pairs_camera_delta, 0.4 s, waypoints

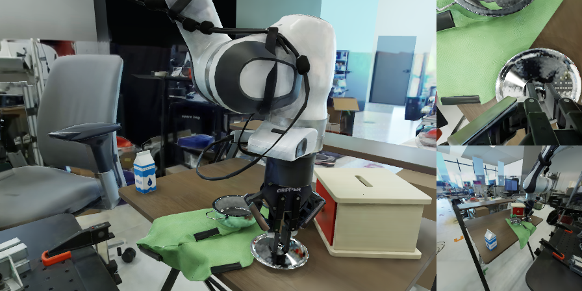R 103 162 484, -6 96 29, 98 0 19, 17. Camera 309, 0 -97 -26

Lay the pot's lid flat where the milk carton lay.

position x=+46 y=+4 z=-70 rotation rx=-1.4 ry=+4.1 rz=-0.6 grip=-16
